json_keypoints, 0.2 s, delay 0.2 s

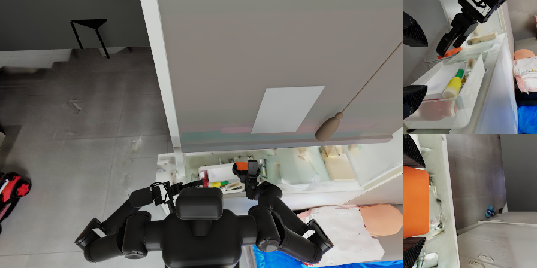R 420 -275 96, 81 -5 -58, -9 -99 -5, 98. L 301 -5 140, 32 -88 -35, 15 42 -90, 58. Camera -130 4 1331, 53 -3 -85, -5 -100 0
{"right": {"points": [322.3, -269.7, 165.7, 425.2, -216.5, 98.8, 414.2, -334.0, 92.8]}, "left": {"points": [262.2, 100.1, 181.8, 306.9, 10.9, 104.7, 295.0, -21.4, 174.4]}}

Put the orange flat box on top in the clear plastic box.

{"right": {"points": [301.3, -187.9, 161.1, 394.4, -125.8, 93.8, 404.7, -228.4, 92.5]}, "left": {"points": [244.9, 148.1, 181.7, 287.3, 60.8, 97.9, 314.3, 40.3, 181.4]}}
